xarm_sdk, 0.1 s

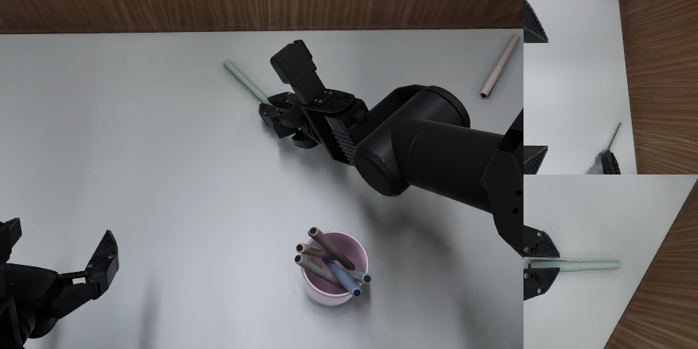R 634 -7 20, 53 47 -71, 67 -74 0, 13. L 373 235 204, 80 -9 -60, -13 -99 -2, 108. Camera 167 -25 872, 37 4 -93, 1 -100 -4
right.set_servo_cartesian([634.1, -7.5, 20.2, 179.9, -45.0, 42.1])
right.set_gripper_position(104)
left.set_servo_cartesian([372.5, 235.5, 203.5, -177.7, -53.3, -9.3])
left.set_gripper_position(850)

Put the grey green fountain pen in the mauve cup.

right.set_servo_cartesian([634.6, -6.4, 21.8, 180.0, -45.0, 42.0])
right.set_gripper_position(0)
